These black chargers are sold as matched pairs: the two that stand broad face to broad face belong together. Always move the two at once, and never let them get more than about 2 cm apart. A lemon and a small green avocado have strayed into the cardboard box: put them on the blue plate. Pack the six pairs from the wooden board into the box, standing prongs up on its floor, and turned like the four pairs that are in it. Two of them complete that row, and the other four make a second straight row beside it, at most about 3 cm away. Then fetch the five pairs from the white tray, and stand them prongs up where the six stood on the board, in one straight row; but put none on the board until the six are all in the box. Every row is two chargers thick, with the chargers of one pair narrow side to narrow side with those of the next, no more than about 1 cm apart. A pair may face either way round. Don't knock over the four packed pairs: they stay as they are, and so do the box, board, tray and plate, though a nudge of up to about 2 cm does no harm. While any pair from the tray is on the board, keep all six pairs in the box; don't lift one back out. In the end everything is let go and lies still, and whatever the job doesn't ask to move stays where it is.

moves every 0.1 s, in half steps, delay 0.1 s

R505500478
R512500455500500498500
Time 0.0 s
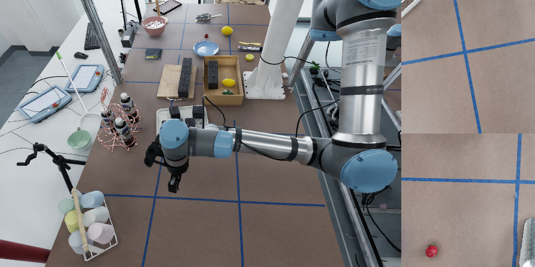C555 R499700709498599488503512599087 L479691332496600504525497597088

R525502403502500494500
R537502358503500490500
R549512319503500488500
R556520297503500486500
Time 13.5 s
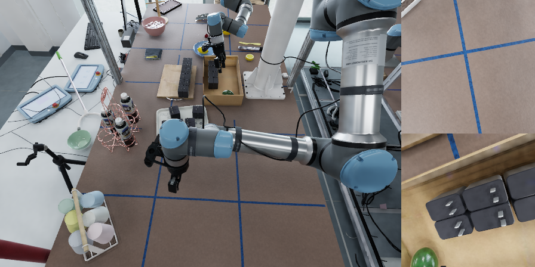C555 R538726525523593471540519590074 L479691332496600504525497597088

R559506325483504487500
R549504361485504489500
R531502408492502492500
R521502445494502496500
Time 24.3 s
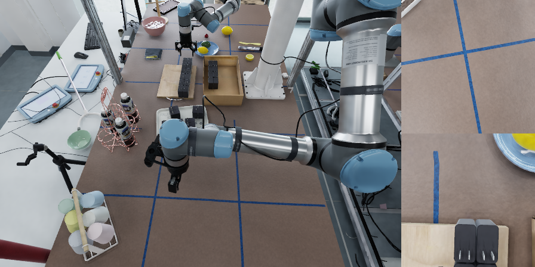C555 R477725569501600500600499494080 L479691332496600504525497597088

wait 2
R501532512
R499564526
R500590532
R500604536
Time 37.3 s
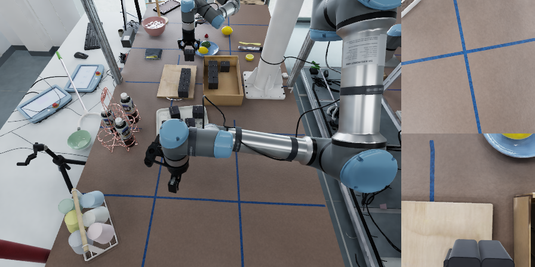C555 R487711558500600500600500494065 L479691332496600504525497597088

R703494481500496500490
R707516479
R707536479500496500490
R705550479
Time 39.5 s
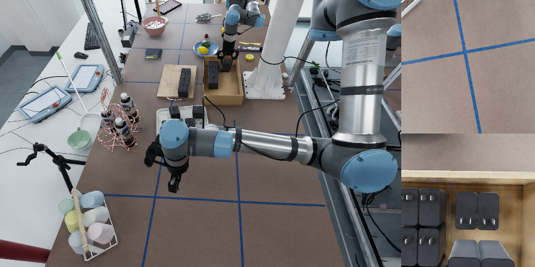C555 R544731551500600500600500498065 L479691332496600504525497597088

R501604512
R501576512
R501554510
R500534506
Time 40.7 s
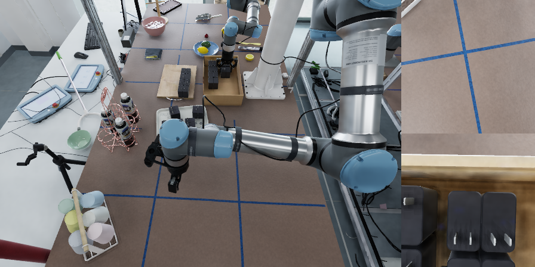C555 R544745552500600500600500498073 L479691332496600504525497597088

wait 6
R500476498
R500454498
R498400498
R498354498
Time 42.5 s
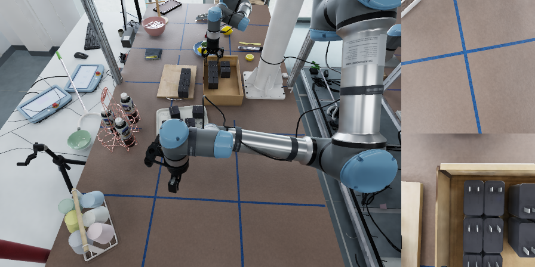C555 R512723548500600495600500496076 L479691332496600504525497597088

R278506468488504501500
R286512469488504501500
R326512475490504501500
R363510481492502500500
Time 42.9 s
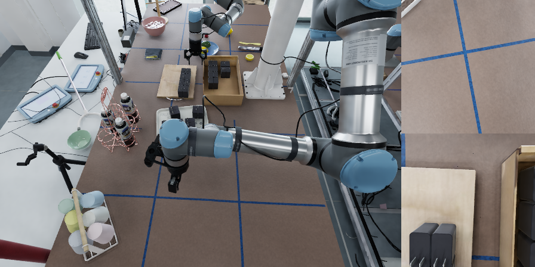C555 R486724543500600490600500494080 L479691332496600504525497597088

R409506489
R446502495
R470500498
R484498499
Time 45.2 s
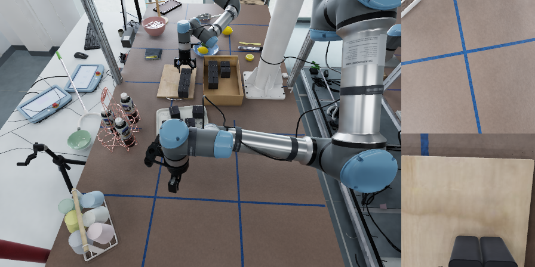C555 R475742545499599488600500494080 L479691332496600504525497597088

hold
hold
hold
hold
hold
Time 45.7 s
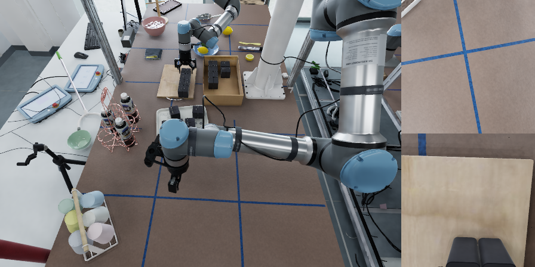C555 R475742545499599488600500494080 L479691332496600504525497597088

hold
hold
hold
hold
R498498500500502500460
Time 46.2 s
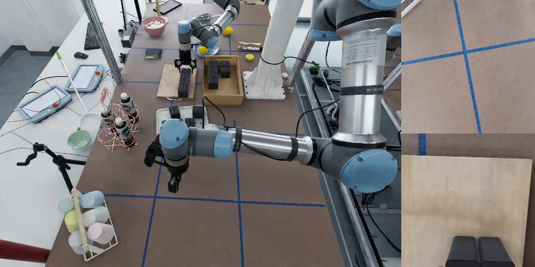C555 R476742545499599488600500494080 L479691332496600504525497597088

R498496500500502500460
R498494500500502500460
R498492500
R498472500500500500460
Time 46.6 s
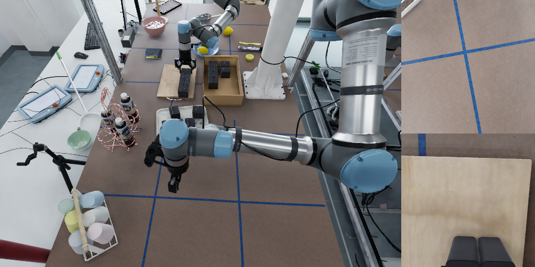C555 R475741545499599488600500493065 L479691332496600504525497597088

R498452500500500500460
R498402500500500500460
R498360500500500500460
R514328497
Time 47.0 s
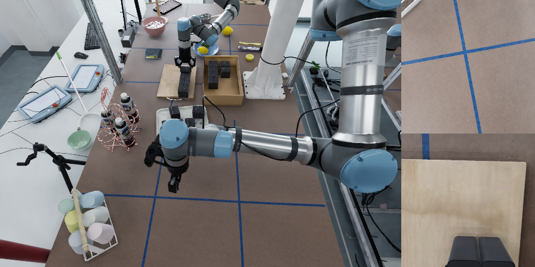C555 R475731545500599488600500493065 L479691332496600504525497597088

R528310495
R579342488500498500490
R625378483
R667426477500496500490
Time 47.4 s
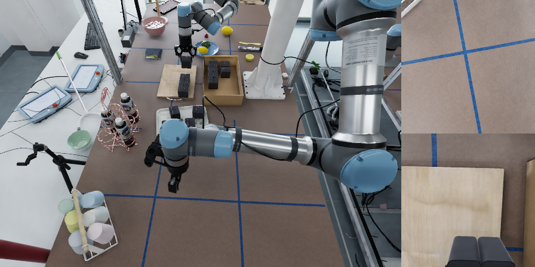C555 R480713544499599488600500493065 L479691332496600504525497597088

R695466476
R709498475500496500490
R713518475
R713538475500496500490
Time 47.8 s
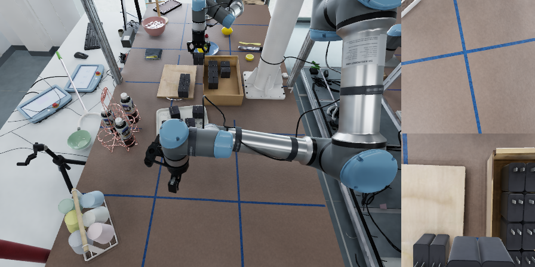C555 R504710541500599488600500495065 L479691332496600504525497597088

R713552475500494500490
R701564476
R691570476
R653562480
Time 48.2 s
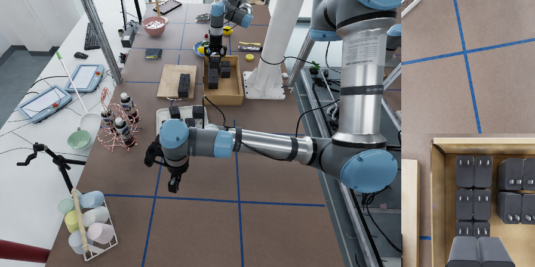C555 R528716538500599488600500497065 L479691332496600504525497597088

R619552484
R580536490
R548522494
R526512497
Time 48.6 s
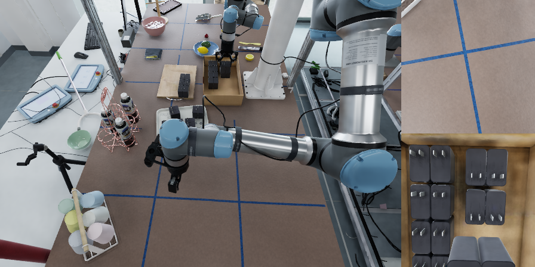C555 R542722536500599488600500497065 L479691332496600504525497597088

R514506497
R508502498
R504500498
hold
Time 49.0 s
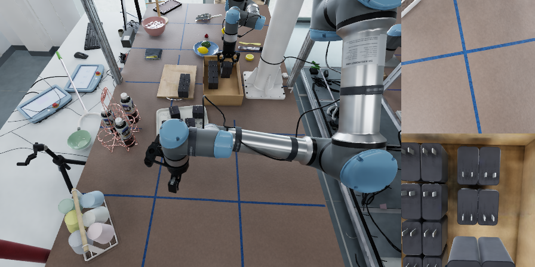C555 R544723536500599488600500497065 L479691332496600504525497597088

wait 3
R498532498
R498566494
R498602496
R500626500
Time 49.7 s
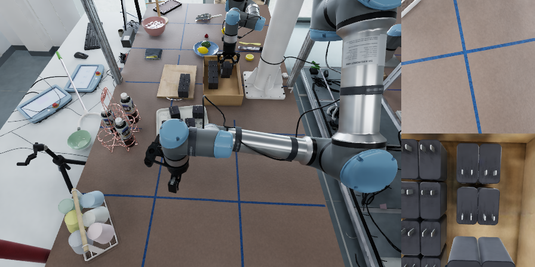C555 R543727535500599488600500498065 L479691332496600504525497597088

R500618506
R501604510
R501576510
R500554508
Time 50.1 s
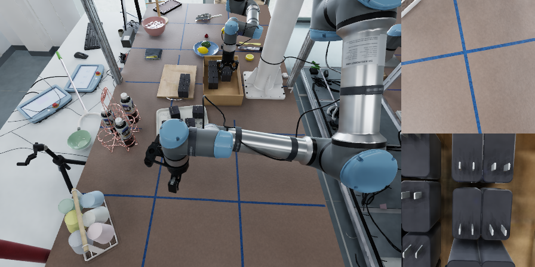C555 R543740536500599488600500498065 L479691332496600504525497597088

R500534506
R500522504
R500514504500498500514
R500508504500498500509
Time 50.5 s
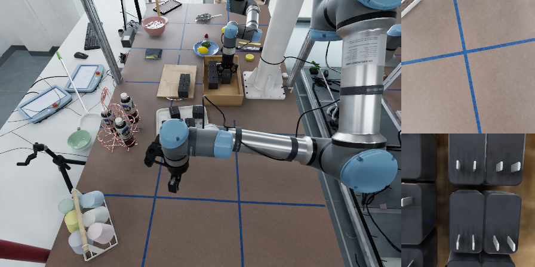C555 R543744536500599488600500498065 L479691332496600504525497597088

R500506502500498500509
R500504502500500500509
R500504504500500500509
R502504502
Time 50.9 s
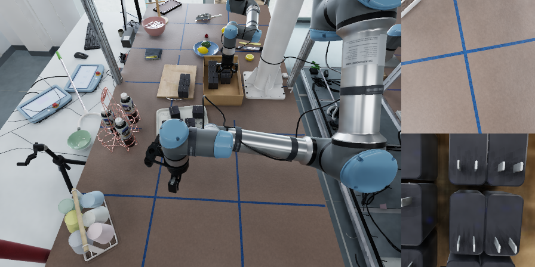C555 R543744536500599487600500498073 L479691332496600504525497597088

R502504502
hold
hold
hold
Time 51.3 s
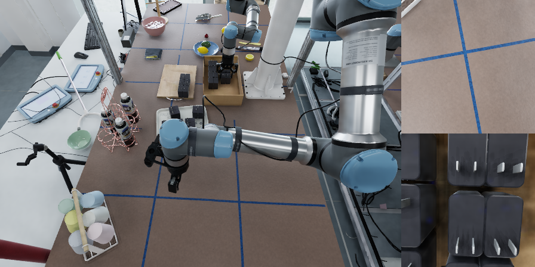C555 R543745536500599487600500498073 L479691332496600504525497597088

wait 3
R498476500
R498454500
R498398500
R498350500
R448350493502500500500
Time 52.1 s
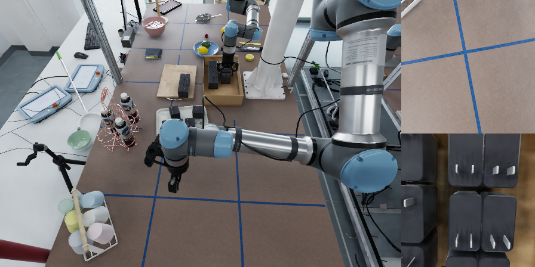C555 R544738537500599488600500498073 L479691332496600504525497597088

R401364485506502500500
R349402478508502500500
R312432472510504499500
R288460469510504499507
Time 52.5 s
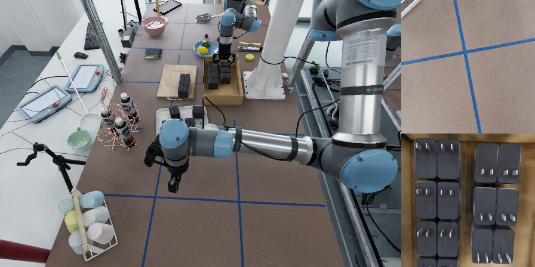C555 R531723535500600490600500498073 L479691332496600504525497597088

R276476468510504499507
R270488466510504499507
R268496466512504499507
R276504468510504499500
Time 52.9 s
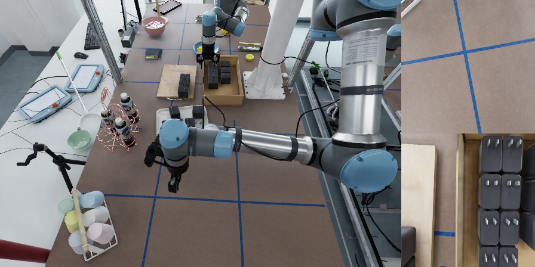C555 R505721530500600495600500496081 L479691332496600504525497597088

R284510469510504499500
R324510475508504500500
R361508479506502502500
R407504487
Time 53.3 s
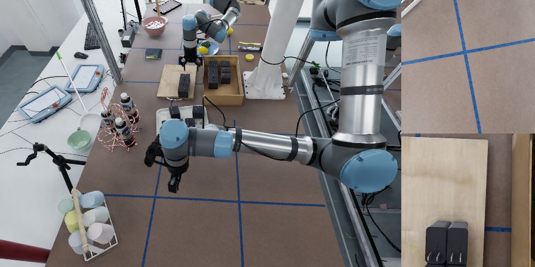C555 R479723527500600499600500494080 L479691332496600504525497597088

R443500491
R468498496
R484496497
R492496498
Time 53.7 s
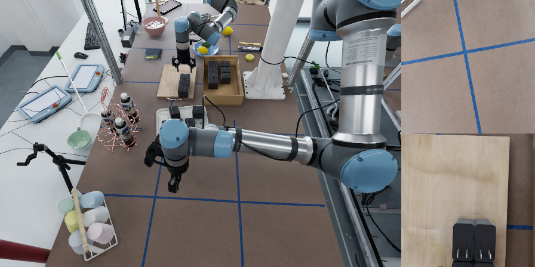C555 R474724526500600500600500494080 L479691332496600504525497597088

hold
hold
R504498502
R506500502
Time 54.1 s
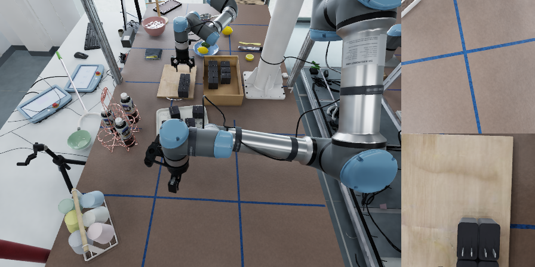C555 R473723526500600500600500494080 L479691332496600504525497597088

R506500502
R504502504
R504504504
R502504502
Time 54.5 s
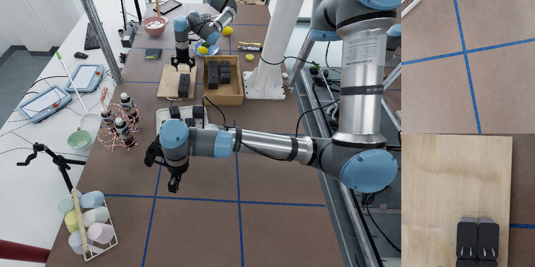C555 R474723526499600500600501494080 L479691332496600504525497597088

R502504500
hold
hold
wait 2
R501532510
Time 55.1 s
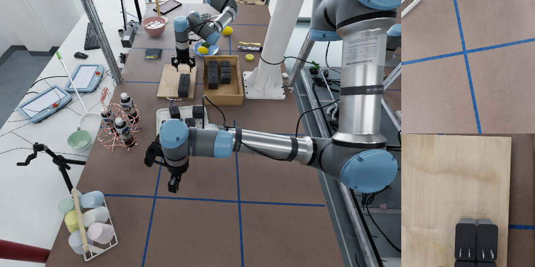C555 R474723526500600500600500494080 L479691332496600504525497597088

R501562522
R501586528500502500500
R504600532
R501588524
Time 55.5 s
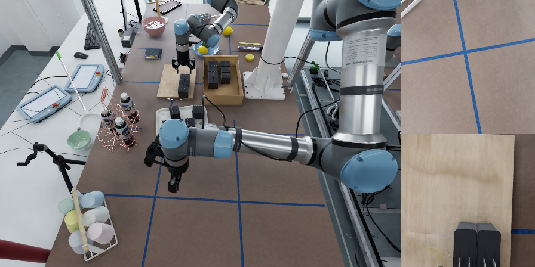C555 R474731528500600500600500494080 L479691332496600504525497597088

R501572518
R501548510
R500530506
R500516504
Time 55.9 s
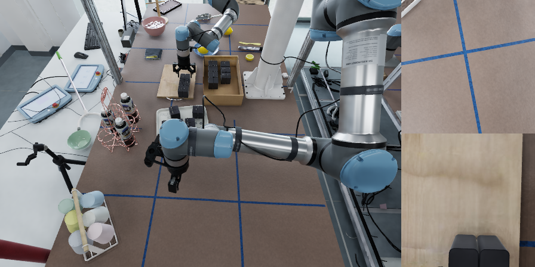C555 R474739530500600500600500493080 L479691332496600504525497597088

R500508502
hold
hold
hold
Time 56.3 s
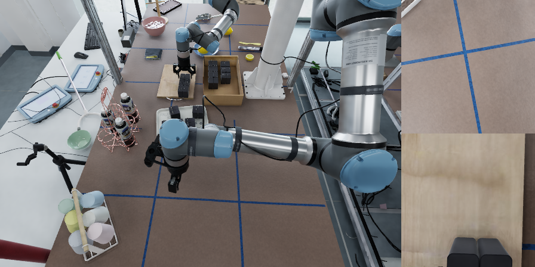C555 R475740531500600500600500493080 L479691332496600504525497597088

hold
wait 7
R500496500500500500460
R500494500500500500460
R498492500500500500460
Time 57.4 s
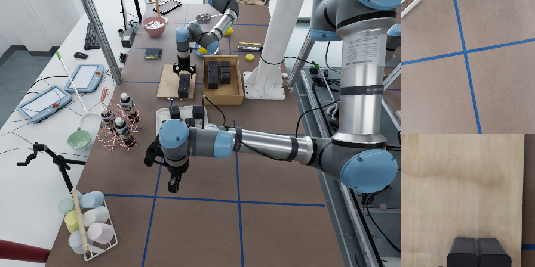C555 R475740530500600500600500493080 L479691332496600504525497597088

R498492500
R498470500500500500460
R498448500500500500460
R498394500500500500460
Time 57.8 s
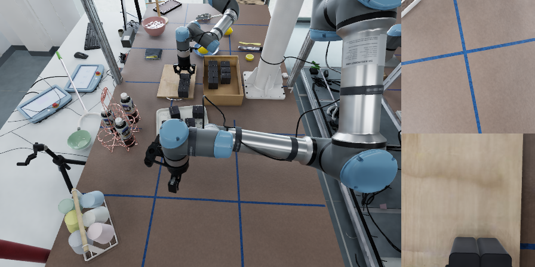C555 R475738531500600500600500493064 L479691332496600504525497597088

R498348498500500500460
R528322495
R558310489500498500490
R611348482
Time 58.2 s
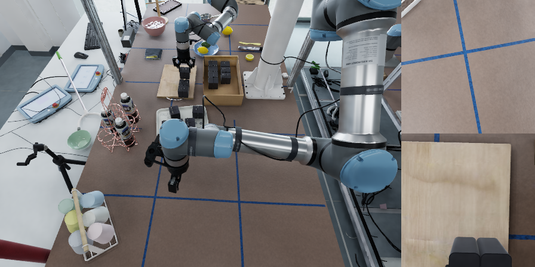C555 R476720530500600501600500493064 L479691332496600504525497597088

R657388476500496500490
R691452470498494500490
R711506469500494500490
R703550471500494500490
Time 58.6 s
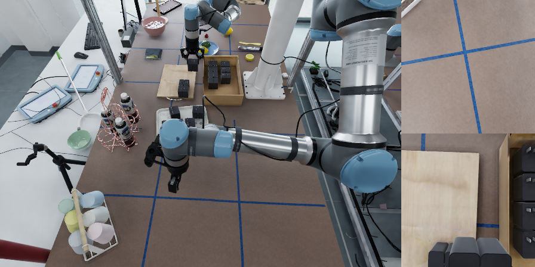C555 R495708527500600500600500495064 L479691332496600504525497597088

R691580472
R651580478
R615574484500496500490
R575552488
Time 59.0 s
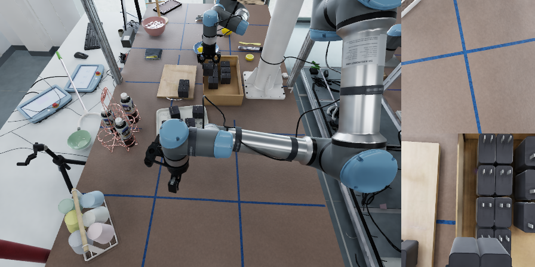C555 R516717524500600501600500497064 L479691332496600504525497597088

R546534494
R524518497
R512510497
R506504498
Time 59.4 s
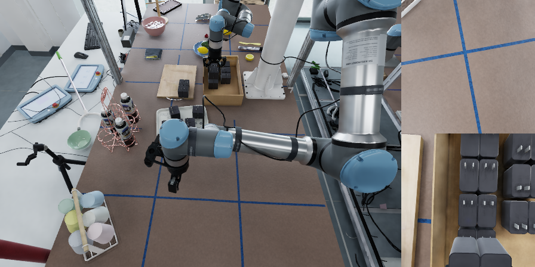C555 R521721523500600501600500498064 L479691332496600504525497597088

R504502498
hold
hold
hold
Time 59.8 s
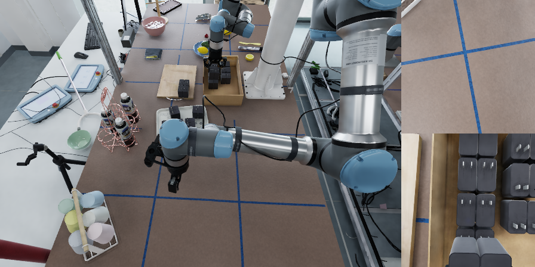C555 R522721523500600500600500498064 L479691332496600504525497597088

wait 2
R500534500
R500566500
R500600502
R500624504
R501618510
R500500500500500500490
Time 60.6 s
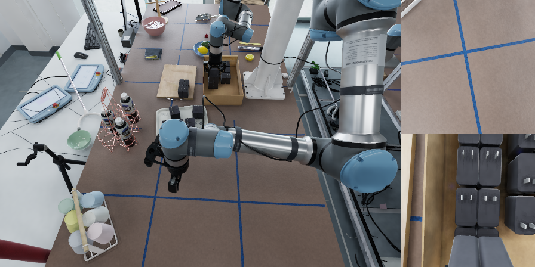C555 R522729522500600499600500498065 L479691332496600504525497597088

R500500500
R498504496
R498506496
R498506498
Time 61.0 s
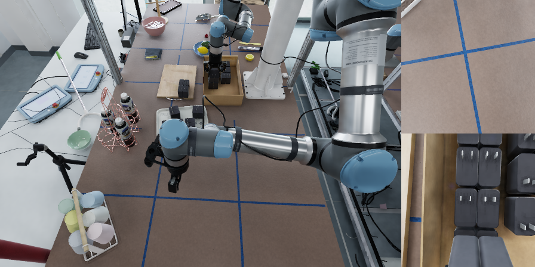C555 R522728522500600499600500498065 L479691332496600504525497597088

hold
hold
hold
hold
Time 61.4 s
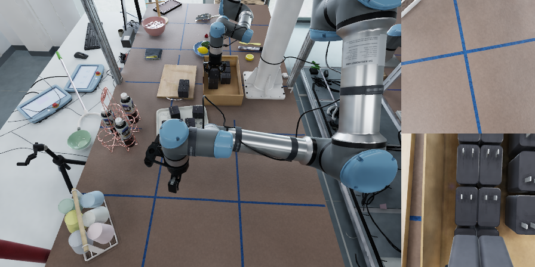C555 R522729521500600499600500499065 L479691332496600504525497597088

hold
R500488502
R500476502
R500466496496500500490
R499456488490500501490
R498458470474500501490
R500466454462500500490
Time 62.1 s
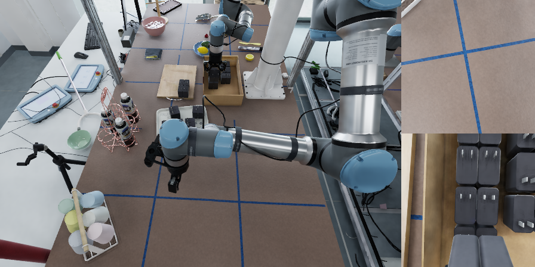C555 R522725520500600496600500499065 L479691332496600504525497597088

R499480442450500501490
R501488434444500499490
R499494436446502501490
R499496442450502501490
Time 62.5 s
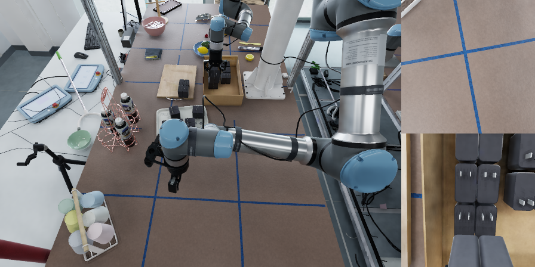C555 R522723513500597476600500499065 L479691332496600504525497597088

R498498462466502500490
R499498476478500499490
R497498488488500501490
R498498496
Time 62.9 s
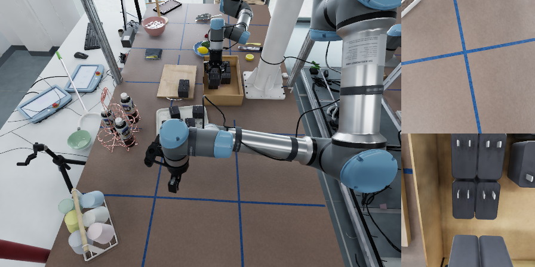C555 R522723508499593462600500498065 L479691332496600504525497597088

hold
hold
hold
hold
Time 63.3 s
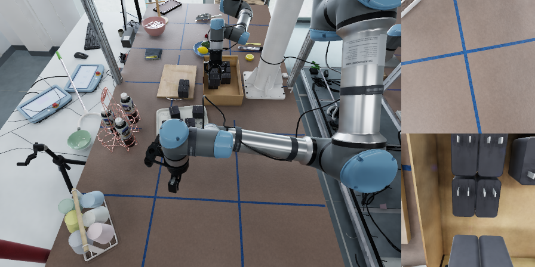C555 R522724508499592461600500498065 L479691332496600504525497597088

hold
hold
hold
hold
hold
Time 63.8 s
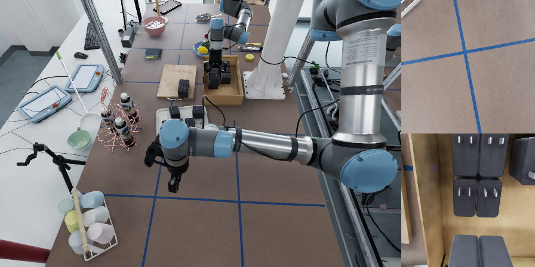C555 R522723508499592461600500498065 L479691332496600504525497597088

hold
R500532498
R498566496
R498598498
R502622500
R504614504
R504600508
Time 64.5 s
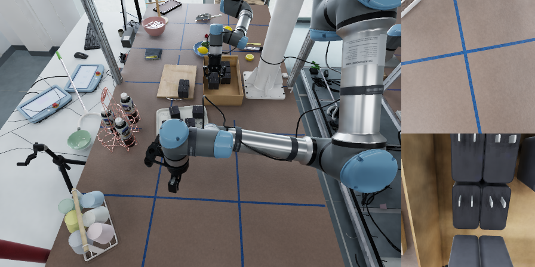C555 R521735508499592461600500498065 L479691332496600504525497597088

R504574508
R504554506
R504534504
R504522502
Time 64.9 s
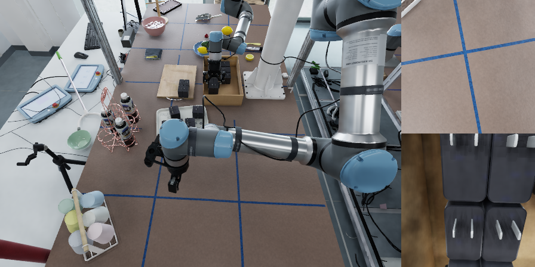C555 R521743509499592461600500498065 L479691332496600504525497597088

R504514502502500498514
R504508500502500498506
R504506500502500498506
R504504500500500498506
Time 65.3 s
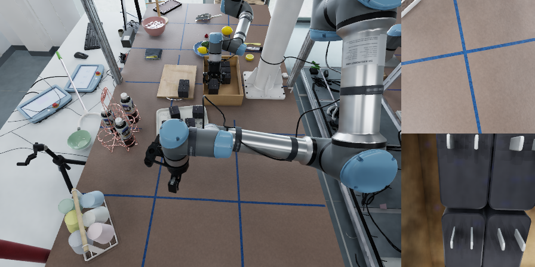C555 R521744509499592462600500498065 L479691332496600504525497597088

R502502498500500500506
hold
hold
hold
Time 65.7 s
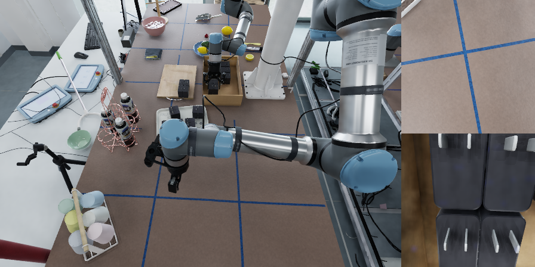C555 R521745509499593462600500498070 L479691332496600504525497597088

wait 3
R502478500
R502456500
R502406500
R500362502
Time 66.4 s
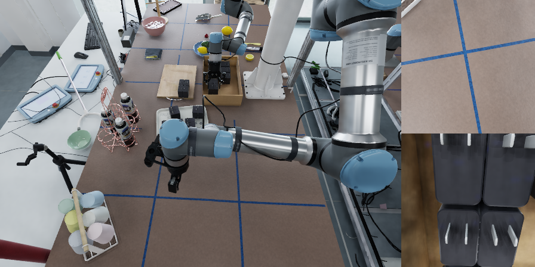C555 R522741508499592462600500498070 L479691332496600504525497597088

R460354494508500500500
R421360486518502499500
R372396473528502499510
R336430464536504498510
